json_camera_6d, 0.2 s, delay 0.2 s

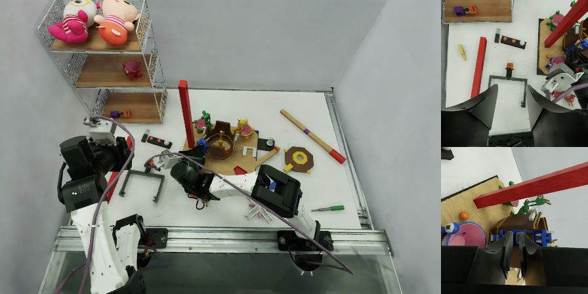R -93 8 955, -17 -72 67, 39 -67 -63, 9. L -307 19 766, 10 -48 87, 99 3 -10, 46. Camera 953, 3 -51 -86
{"right": {"position": [-0.093, 0.008, 0.955], "rotation": [-0.907, -0.153, -0.393, 0.386, -0.674, -0.629], "gripper": 0.009}, "left": {"position": [-0.307, 0.019, 0.766], "rotation": [-0.024, -0.879, -0.477, 0.995, 0.027, -0.100], "gripper": 0.046}}

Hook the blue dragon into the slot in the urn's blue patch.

{"right": {"position": [-0.090, 0.020, 0.960], "rotation": [-0.965, -0.049, -0.256, 0.232, -0.612, -0.756], "gripper": 0.000}, "left": {"position": [-0.307, 0.019, 0.766], "rotation": [-0.023, -0.878, -0.478, 0.995, 0.028, -0.100], "gripper": 0.045}}
